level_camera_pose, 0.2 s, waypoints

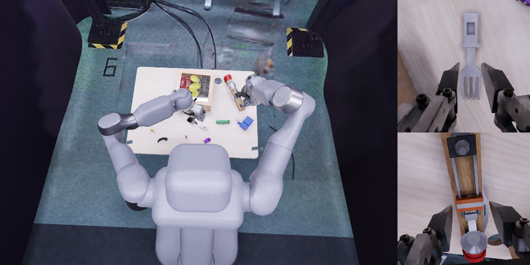R 251 1302 654, -12 95 30, -93 0 -36, 45. L -3 1313 485, 25 97 -4, -43 7 -90, 25. Camera 1374, 0 95 30, 100 0 0
R563825413488595530407500464045 L499828371525597496457507410025

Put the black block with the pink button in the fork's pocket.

R563825413488595530407500464046 L499831372523597493458503409025
